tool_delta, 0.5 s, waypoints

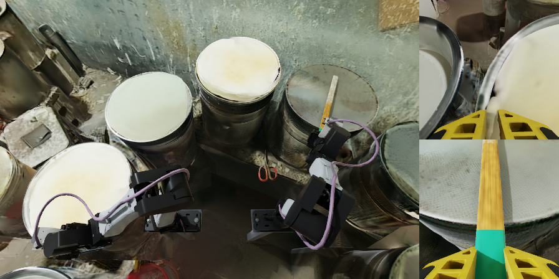R 418 782 425, 34 55 76, 91 0 -41, 18. L -495 774 42, -85 53 -2, -2 2 100, 9. Camera 1694, -2 89 46, 100 2 0

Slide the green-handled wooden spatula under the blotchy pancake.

R545416435519502489482 L493509464515495486491
